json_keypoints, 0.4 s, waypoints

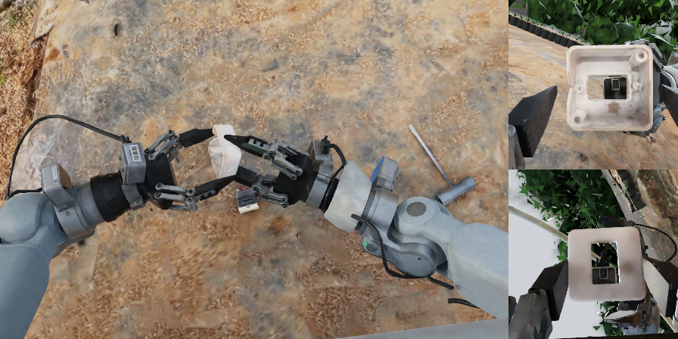R 359 43 229, 49 87 4, -39 26 -88, 59. L 358 47 228, 22 -97 10, -91 -17 37, 84. Camera 114 36 1188, 22 -3 -98, -12 -99 0
{"right": {"points": [300.1, -61.1, 225.1, 374.3, 33.3, 264.1, 343.2, 53.6, 194.7]}, "left": {"points": [332.0, 163.5, 216.6, 310.5, 38.2, 247.3, 405.5, 55.6, 209.0]}}

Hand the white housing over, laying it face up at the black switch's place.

{"right": {"points": [296.9, -69.5, 226.3, 362.2, 30.9, 246.7, 347.2, 40.2, 212.5]}, "left": {"points": [330.0, 174.5, 216.2, 307.1, 48.9, 246.3, 404.2, 66.7, 208.2]}}
